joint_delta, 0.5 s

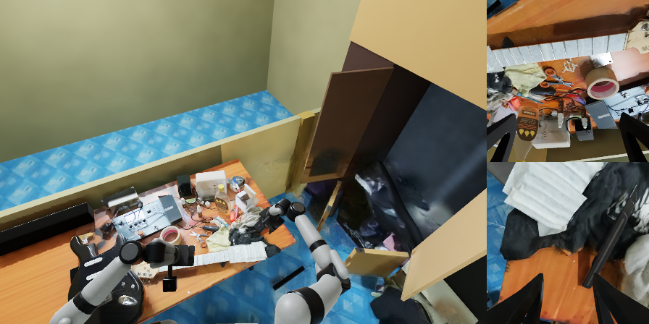R joints -38 37 -32 -84 -25 -24 -90, 496 -170 101, -13 19 -97, 74 67 4, 42. L joints 50 99 99 -141 17 -50 -88, 308 187 259, 31 0 -95, 0 100 1, 89. Camera -72 -32 1179, 68 -3 -73, -3 -100 1

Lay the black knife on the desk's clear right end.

R442395490672477559528492
